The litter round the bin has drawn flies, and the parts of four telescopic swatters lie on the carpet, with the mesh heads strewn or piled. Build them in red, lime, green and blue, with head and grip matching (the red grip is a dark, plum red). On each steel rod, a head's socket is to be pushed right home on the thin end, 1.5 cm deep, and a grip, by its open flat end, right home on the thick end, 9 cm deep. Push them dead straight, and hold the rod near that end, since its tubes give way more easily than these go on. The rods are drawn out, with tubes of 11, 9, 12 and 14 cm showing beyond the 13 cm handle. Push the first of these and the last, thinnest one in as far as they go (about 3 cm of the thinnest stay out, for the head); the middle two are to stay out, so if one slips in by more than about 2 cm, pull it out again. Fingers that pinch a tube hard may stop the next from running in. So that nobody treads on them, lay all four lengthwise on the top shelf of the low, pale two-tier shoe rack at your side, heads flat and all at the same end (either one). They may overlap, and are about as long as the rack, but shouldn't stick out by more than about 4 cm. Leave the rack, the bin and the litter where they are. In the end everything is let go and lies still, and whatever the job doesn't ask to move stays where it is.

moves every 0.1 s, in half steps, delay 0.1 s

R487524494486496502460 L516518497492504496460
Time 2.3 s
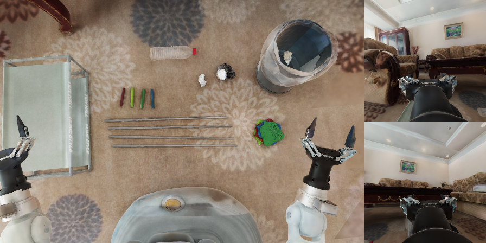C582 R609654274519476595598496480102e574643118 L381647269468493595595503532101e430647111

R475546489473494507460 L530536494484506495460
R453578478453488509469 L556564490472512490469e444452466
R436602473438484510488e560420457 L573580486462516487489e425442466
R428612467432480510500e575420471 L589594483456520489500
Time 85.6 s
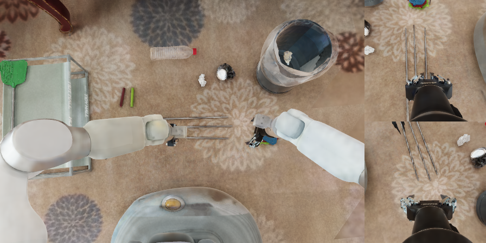C582 R580752273484599499530505595100e616605223 L500755267527596499500499400021e427611248

R638494516499510490500e517502473
R601494511500508494500e512506479 Le484516490
R565496506499508496500 Le482518489
R527498504
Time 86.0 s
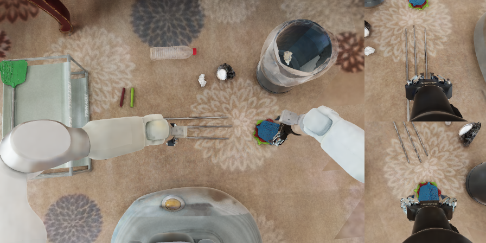C582 R603751275488599499536505593100e619604219 L500755268526596499500499400021e426612248

R508500504
hold
hold
hold
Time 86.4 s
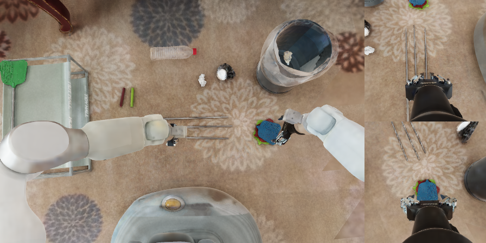C582 R605751275489599499537505593100e619604219 L500755267527596499500499400021e425613247

hold
hold
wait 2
R491520503 L498514501
R483542506501498502500 L498528501
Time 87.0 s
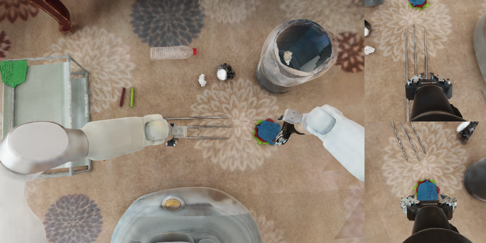C582 R605752275489599499537505593100e618606220 L499755267526596499500499400021e425614247

R477560506 L498538501
R484566508 L498540501
R489554506 L497534503
R499540503 L499526503e501532485
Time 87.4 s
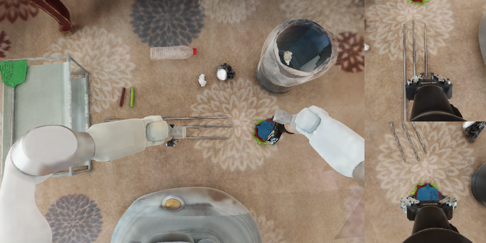C582 R600763277488599498536506593100e612613223 L499762267527596499500499400021e427619245

R507522502 L501516504e495528485
R504514501 L500510500
R503504501 L499504504501500502480
L498504501501500502480
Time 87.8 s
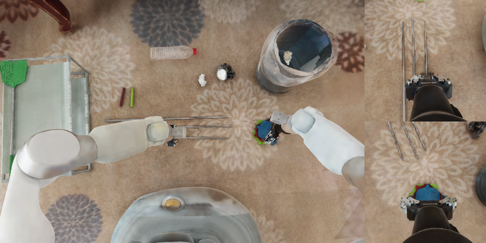C582 R600767277488599499536506593100e609618225 L499765268526596499500499400016e427623243

R500498500500500500494 L499502498500502500489e493512492
R500498500500500500494 Le489514491
R499498498500500500492 L499488498
R499498498500500500494 L497474499
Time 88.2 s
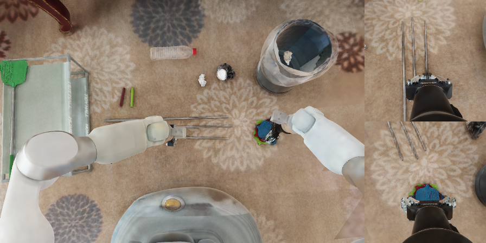C582 R600767277488599499536506593097e609617225 L499765267526597499499499400005e425624242

R499498498500500500488 L477466495
R499500498500500500490 L457466491
R499500498500500500460 L454484488499500498496
R499502498500500500460 L463498489501500496496
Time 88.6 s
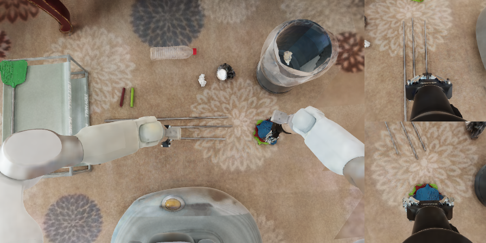C582 R600766277488599499536506593091e610617224 L493760266526596499500499400005e419620243

R497480497499498498460 L479506494502500493496
R497458497 L488508496499502492496
R472438490501490497490 L499508498499502492496
R446430478500482494490e541448476 L495508504500500494496
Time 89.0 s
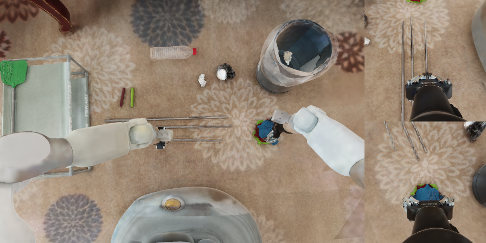C582 R600761277490599498535505594091e612613224 L490761265531595499500499400005e414619241

R398456460499470492490e522470489 L496506501
R370484457502462493490 L497502503
R365506448501460491490
R382516448501464491490
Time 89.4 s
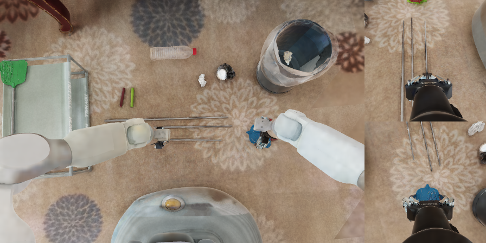C582 R583755270498600498515502599091e615608223 L489762265533594498500498400005e413620240

R410524464501476496490
R438528478501488497490 Le491508492
R463522489 Le493508492
R468512494
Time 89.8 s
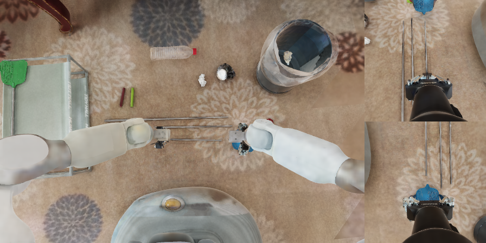C582 R566759264501600499500501600091e610612228 L489762265533594499499499400005e413621240

R485504501
R496500501
hold
hold
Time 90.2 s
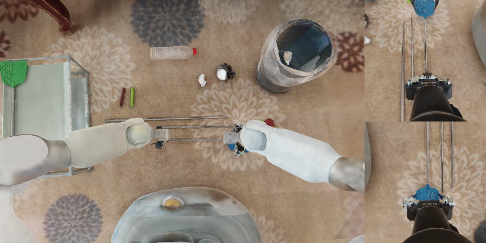C582 R562760263502600499500501600091e608614229 L489762265533594499500499400005e412621239

R497502499
R492502501
R489502499
R488500502
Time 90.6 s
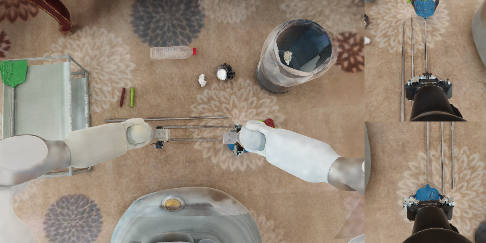C582 R562760263502600499500501600091e607614229 L489762265533594499500499400005e412621239

R490500501
R490500501e488496515
R494502500e490494514
hold
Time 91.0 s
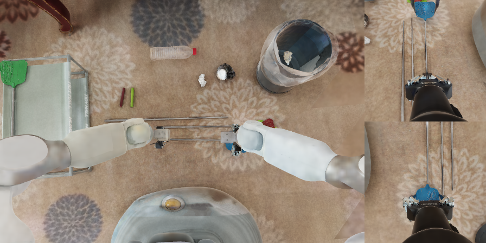C582 R560760263502600499501501600091e606614230 L489762265533594499500499400005e412621239

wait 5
R498498501
hold
R496500499
R495500497
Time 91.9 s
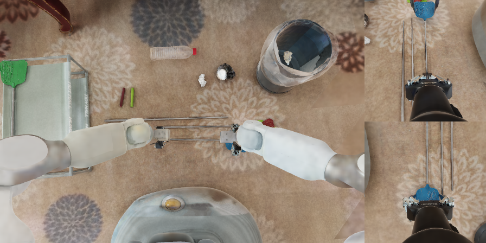C582 R560760264502600499500501600091e605613231 L489762265533594499500499400005e412621239

R495500497e491494511
R495500497e490492514
R494498500
R494500500
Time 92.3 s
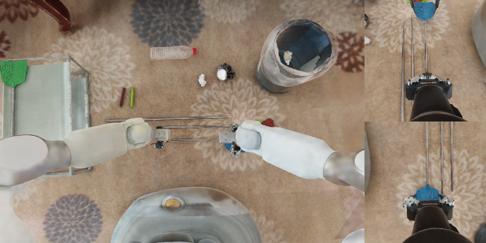C582 R559760264502600499500501600091e604613233 L489762265533594499500499400005e412621239

R493500498
R493500498
R493500498
R489500497e486496515
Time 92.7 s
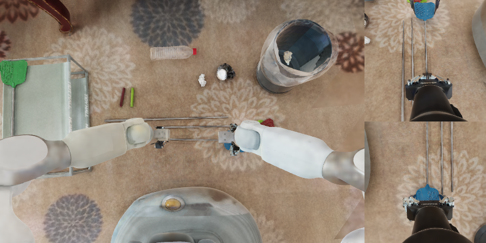C582 R558760264502600499500501600091e603613234 L489762265533594499500499400005e412621239

R474502498e479498520
R463502502
R443502500
R430502500
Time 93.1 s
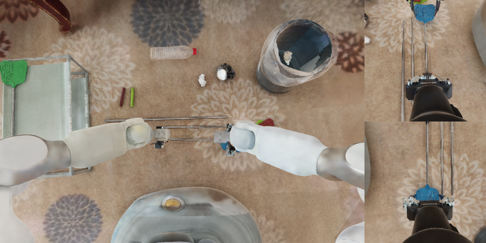C582 R553761264503600499500501600091e600613236 L489762265533594499500499400005e412621239

R420504499
R418504500
R447504499e461506523
R447504499e458502525
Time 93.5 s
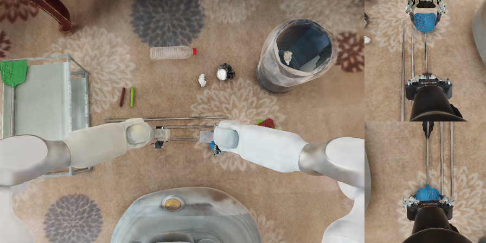C582 R540762264502600499501501600091e593617240 L489762265533594499500499400005e412621239

R446504501
R448502501
R449500500 L504496499
R455500498e462500519 L504496499
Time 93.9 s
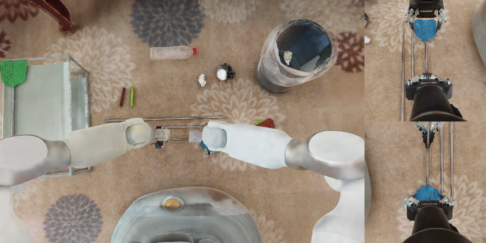C582 R531762264503600499500501600091e586618244 L489762265533594499500499400005e412621239

R456502500e457494523 L503496501
R469502502 L501496502
R466500501 L505496503
R466498499 L510494499
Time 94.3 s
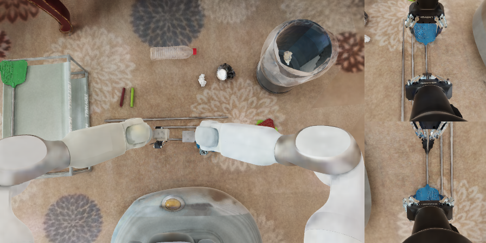C582 R526763264504600499501501600091e580617247 L487762265532595499500499400005e412621239

R463498497e466490520 L512494498
R459498497e461486521 L514494498
R458496499499496504490 L516492499
R455496498499496504490 L518492498
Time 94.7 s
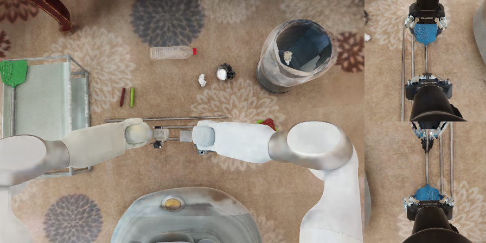C582 R525763264505600499501501600091e576616249 L486762265531595499500499400005e412621239

R457496497500496506490 L520490498
R460496494498498507490e477490512 L524490496
R462496494498498507490e478490511 L526490496
R465494495500496506490 L527490498
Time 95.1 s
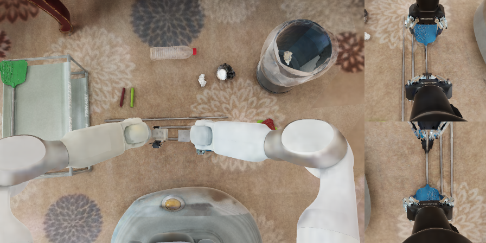C582 R524764265506600499501501600091e573615250 L485762265531595499501499400005e411621239

R465494495500498506490 L527490498
R465494495498498507490 L526490496
R465494495498498507490 L526490496
R465494495500498506490 L527490498
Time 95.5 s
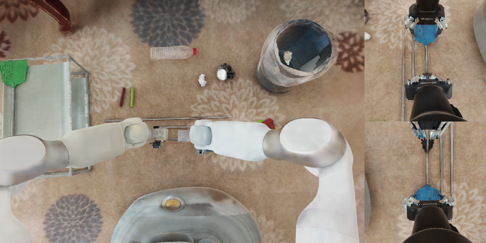C582 R524764265506600499501501600091e572615251 L485762265531595499501499400005e411621239

R465494495501498508490 L527490498
R465494495499498509490 L526490496
R464496493498498507490 L526492496
R465496495498496507490 L526492496
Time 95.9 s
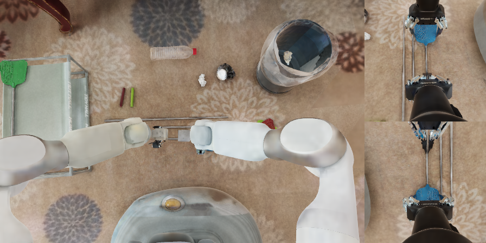C582 R524764265506600499501501600091e572615251 L485762266531595499501499400005e411621239

R465494495500496506490 L526492496
R464494493500498506490 L526490496
R464494493500498506490 L526490496
R464496493498498507490 L528492495
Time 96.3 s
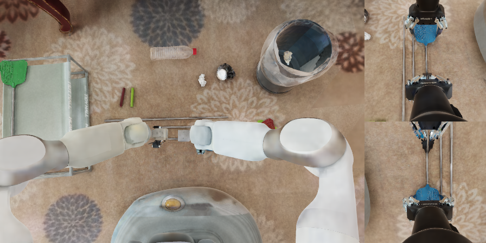C582 R524764265506600499501501600091e572615251 L485762266531595499501499400005e411621239

R464496493498498507490 L526492496
R483494493498498507514 L526490496
R504492492498498507511 L526490496
R515490493500498506509 L526492496
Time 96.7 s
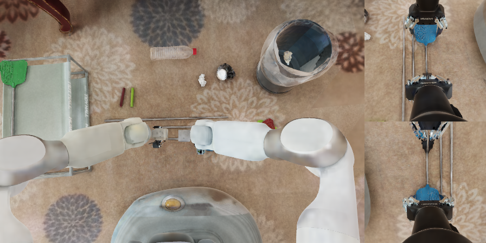C582 R523763264504600499500501600094e573614251 L487761265532595499500499400005e411621239

R535492499e509472508
R524482496e502462514 L491502503
R513468500501498502500 L494502500
R524454496498498507500 L494502500
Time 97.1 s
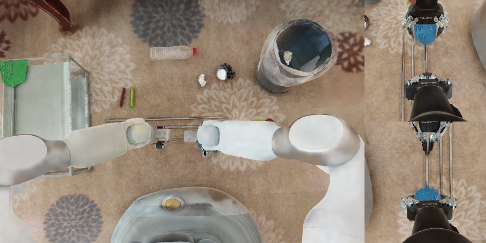C582 R527760264502600499500501600100e576608252 L490761265534594499499499400005e412621239

R547446497498500507500 L496502501
R561448499499500504500e549434496 L477488501501500504496
R559456493500500506500e544438494 L460474501501500508496
R547470495 L440440503501496510496
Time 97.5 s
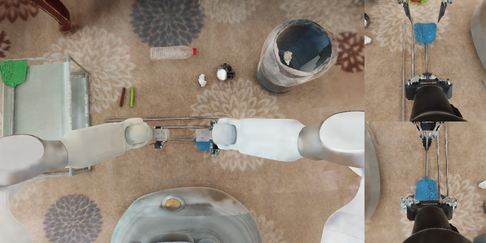C582 R536750264497600499500501600100e585598251 L486759265531595499500499400005e409618239

R536480494 L435414500501492510496
R511490494 L446388503499484504496
R505496496 L470374499497480499496
L474366504501476497496
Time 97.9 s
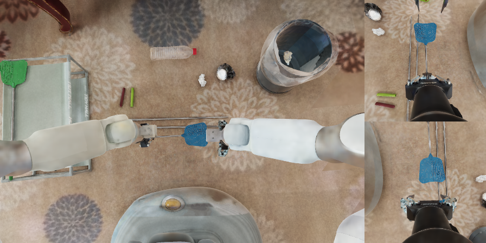C582 R542747264496600499500501600100e589593250 L473741267525597501510499400005e396605237

Re486490509 L472366505501474497496e437406470
Re484488509 L451380506499470498496e438406459
L429392513502468499496
L398422511500460500495
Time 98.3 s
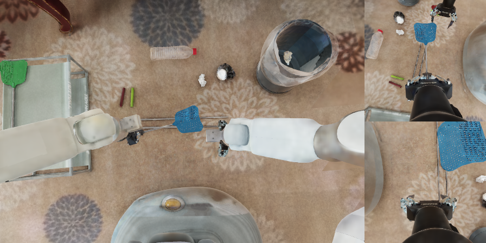C582 R542747264496600499500501600100e587592251 L463716269525597507531499405005e382588229

L391438513501458497496e438444420
L378462519501458497496e450448426
L372478519502458499496
Re484490509 L365494519500456500496
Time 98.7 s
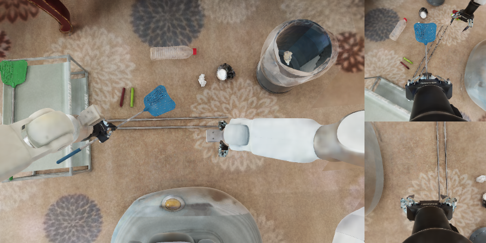C582 R542747264496600499500501600100e587591251 L439705272523596515558499419005e370578213

Re482488510 L365498519500456500496
L362500522501456502496e478484446
L362500522501456502496e484482457
L361500525503454501496
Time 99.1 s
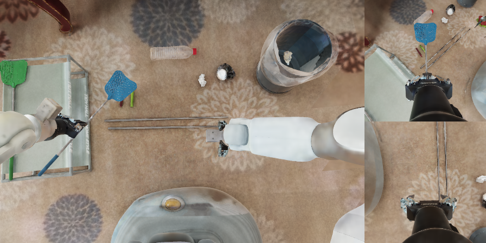C582 R542747264496600499500501600100e585590252 L412705275517596521581498441005e363577199

L358504522503452501496
L360508521503452501496
L362508522500450500496e497496491
L362508522500450500495e501494502
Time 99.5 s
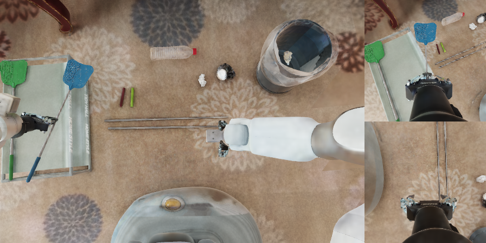C582 R542747264496600499500501600100e585590253 L385706279510596526596498472005e360577192

Re487492506 L358506524501450504496
Re487492506 L386516519501460504496
L414524514501470502496
L449528511501482502496
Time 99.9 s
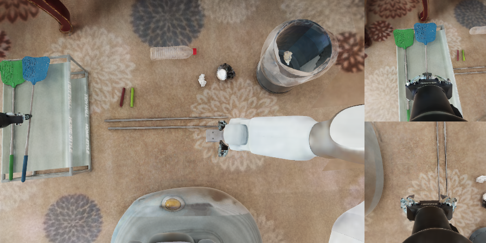C582 R542747264496600499500501600100e584589253 L360709282501596527600498504005e361577194

L465528509501490502496e511500534
L485530505e512500536
L489530504
L496520499
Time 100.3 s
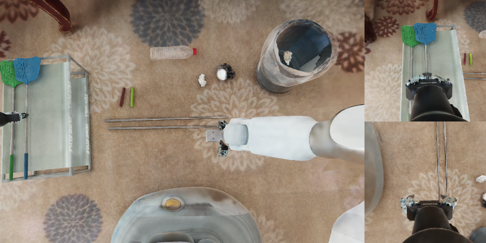C582 R542747264496600499500501600100e584589253 L354715284499596528599499510005e363578199

L497508499
hold
hold
hold
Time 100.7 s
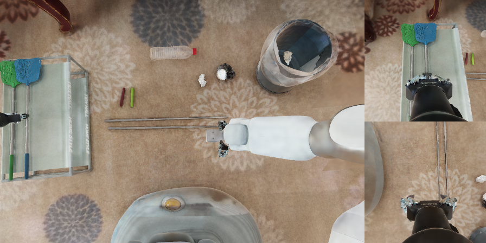C582 R542747264496600499500501600100e583590253 L354716284498596528599499510005e363579201

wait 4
R475504506499500504500 L500500500500500500516
R449508513 L500500500500500500516
R408514522501498508460 L500500500500500500513
R379518528499496511460
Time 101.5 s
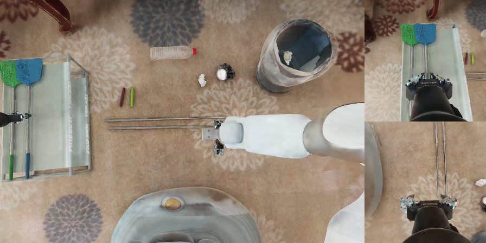C582 R535748265494600499500501600096e580592254 L354716284498596528599499510018e363579201

R363520531500496513460 L503478501
R358522534501498515460e442560504 L503456501
R359522532500498513460e444566497 L528448508
R360522536500500513472 L556452511497504499500e502468499
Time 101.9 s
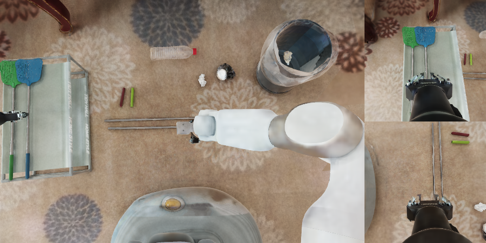C582 R508752271485599498497502600040e567601257 L354711284497596527599500511020e363576199

R364518534500498513487 L602470523495510497505e516468537
R375518535502498512500 L622486531492512501505
R410516528501500508500e458556482 L635498527491514499500
R441514518e479550482 L634498529491514499500
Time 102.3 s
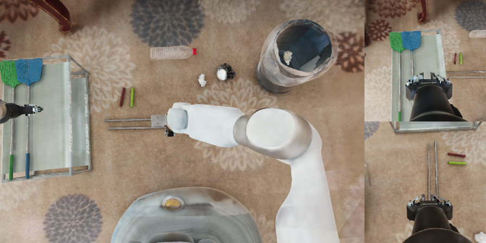C582 R481755277477597498494501600020e554611256 L374706289499597524600500505024e366571206

R476510510 L631500526491512499500e552480582
R489504504 L634498529491512499500e562478587
R503502501 L625496528492512501500
L627498528492512501500
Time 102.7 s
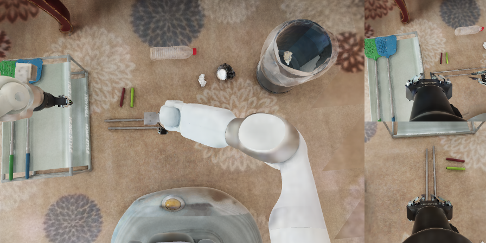C582 R476756279476597498495501600020e551616253 L400705295501598518600499497024e377569222

Re515514493 L609526525492510501500
Re516516492 L592552522494510500500e580522577
L552592512496506501500e574546566
L527614510
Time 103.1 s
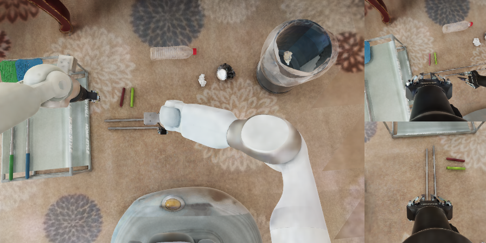C582 R476756278476597498495501600020e552618253 L422713300503599513599498490024e391573236

L511632501497500503500
L517628507
L521614514498502501500
Re513512494 L515606514
